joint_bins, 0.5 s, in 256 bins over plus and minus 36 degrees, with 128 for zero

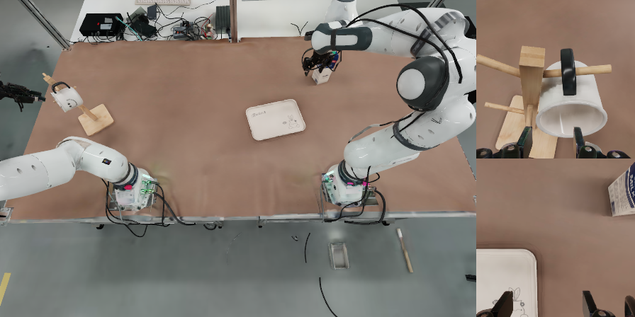R joints 6 -5 8 -131 2 126 1, 486 -392 224, -1 1 -100, 24 -97 -1, 69. L joints -23 -38 76 -124 -1 104 87, 305 857 313, 34 -51 -79, -67 -72 17, 41. Camera -297 -16 1061, 37 1 -93, -2 -100 -2

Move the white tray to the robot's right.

134 159 138 94 122 193 146 107 161 123 100 107 128 124 119 124
